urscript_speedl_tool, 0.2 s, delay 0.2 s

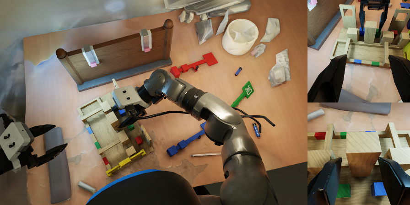R -101 624 180, -72 53 -44, -50 3 86, 43. L -226 531 109, 67 52 53, 62 -1 -78, 52. Camera 687, 0 94 34, 100 0 0

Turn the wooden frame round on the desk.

speedl(in_tool([0.044, -0.006, -0.089, -0.04, -0.02, -0.02]), a=5) # right
rq_move(116) # right
speedl(in_tool([-0.014, 0.013, 0.145, -0.14, 0.11, 0.09]), a=5) # left
rq_move(93) # left
